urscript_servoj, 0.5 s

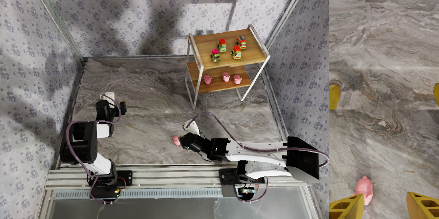R joints 70 69 32 -14 29 33, 177 -56 91, 65 34 -68, 45 -89 -2, 44. L joints 2 90 23 38 1 1, 381 325 61, 87 4 -49, 4 -100 -2, 93. Camera -149 33 951, 48 1 -88, -1 -100 -2
servoj([1.2297, 1.2046, 0.5591, -0.2516, 0.5120, 0.5717]) # right
rq_move(134) # right
servoj([0.0313, 1.5674, 0.3980, 0.6670, 0.0150, 0.0171]) # left
rq_move(0) # left

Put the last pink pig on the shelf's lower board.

servoj([1.3505, 1.3462, 0.6349, -0.3083, 0.5892, 0.7170]) # right
rq_move(132) # right
